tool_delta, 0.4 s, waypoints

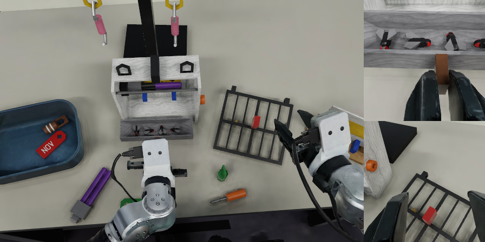R 192 526 240, -34 36 87, 93 0 36, 43. L -53 663 241, -5 48 88, 100 3 5, 8. Camera 709, 0 91 41, 100 0 0

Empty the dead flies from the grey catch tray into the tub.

R500500500500500500501 L524450478498499507492
